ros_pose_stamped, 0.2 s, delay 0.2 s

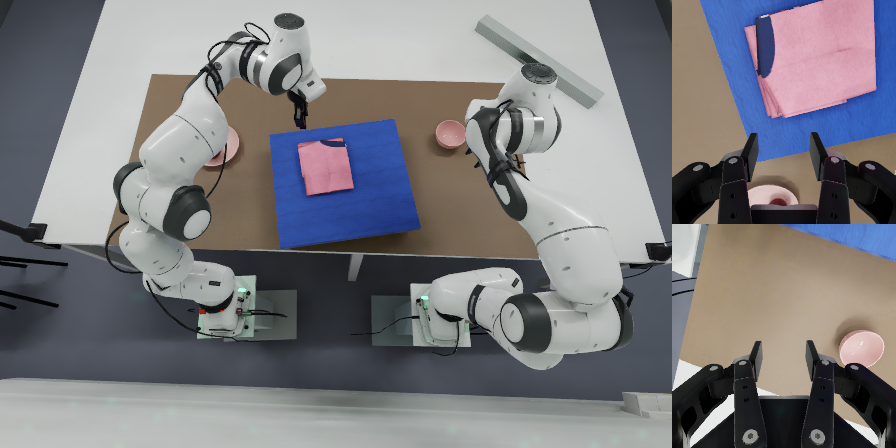R 385 -415 301, 0 0 -100, 90 43 0, 47. L 518 111 280, -4 0 -100, -100 4 4, 50. Camera -146 -24 1179, 33 2 -94, 4 -100 0
right_pose: {position: {x: 0.3847, y: -0.4150, z: 0.3007}, orientation: {x: 0.533, y: 0.846, z: 0.001, w: 0.002}}
right_gripper: {position: 0.0471}
left_pose: {position: {x: 0.5184, y: 0.1110, z: 0.2797}, orientation: {x: 0.694, y: -0.720, z: -0.013, w: 0.014}}
left_gripper: {position: 0.0501}

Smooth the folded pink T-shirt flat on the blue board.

right_pose: {position: {x: 0.3847, y: -0.4149, z: 0.3007}, orientation: {x: 0.533, y: 0.846, z: 0.001, w: 0.002}}
right_gripper: {position: 0.0468}
left_pose: {position: {x: 0.5176, y: 0.1103, z: 0.2817}, orientation: {x: 0.693, y: -0.721, z: -0.013, w: 0.014}}
left_gripper: {position: 0.0495}
